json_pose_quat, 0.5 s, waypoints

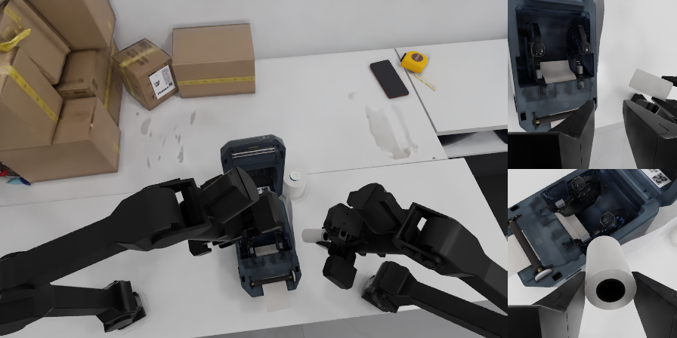R 100 -154 196, 27 54 -80, 88 -48 -3, 27. L 109 -3 263, 18 -51 -84, 9 -84 53, 20. Camera -81 3 851, 48 -2 -88, -6 -100 -1
{"right": {"position": [0.100, -0.154, 0.196], "rotation": [0.174, -0.818, -0.480, -0.266], "gripper": 0.027}, "left": {"position": [0.109, -0.003, 0.263], "rotation": [0.271, 0.957, 0.068, 0.073], "gripper": 0.020}}

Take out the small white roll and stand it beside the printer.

{"right": {"position": [0.098, -0.179, 0.131], "rotation": [0.061, -0.879, -0.465, -0.090], "gripper": 0.014}, "left": {"position": [0.126, 0.022, 0.209], "rotation": [0.101, 0.989, 0.050, 0.091], "gripper": 0.022}}
